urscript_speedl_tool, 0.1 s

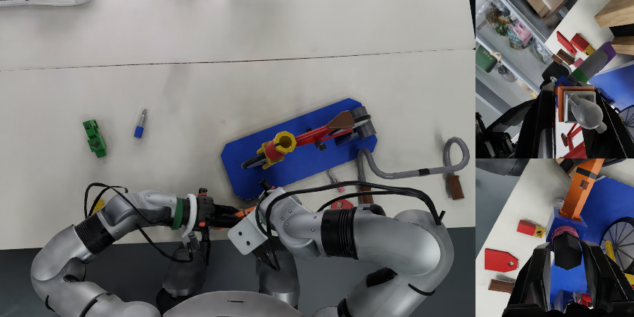R 56 738 22, 1 100 8, -69 -5 73, 22. L -7 781 0, 92 37 -9, -21 71 68, 13. Camera 862, -1 99 15, 100 1 0

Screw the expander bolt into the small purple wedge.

speedl(in_tool([0.000, 0.000, 0.000, -0.02, -0.02, 0.00]), a=5) # right
rq_move(255) # right
speedl(in_tool([0.000, 0.000, 0.000, 0.00, 0.00, 0.00]), a=5) # left
rq_move(255) # left
